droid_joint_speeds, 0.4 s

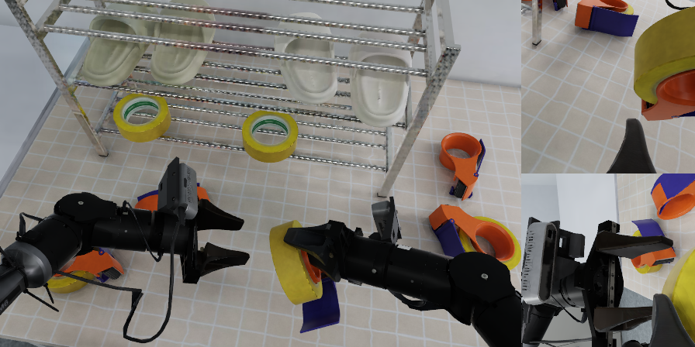R joints 25 77 -48 82 45 -15, 245 -10 243, 24 90 -37, -4 -37 -93, 31. L joints -6 74 -41 -79 64 100, 247 82 211, 22 -90 -39, -93 -32 21, 56. Camera 13 2 768, 54 10 -84, 18 -98 0

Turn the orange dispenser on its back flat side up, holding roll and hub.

[-0.06, -0.09, 0.07, 0.15, 0.03, 0.16, 1.00, -0.02, 0.01, 0.00, -0.02, 0.00, 0.02, 0.43]
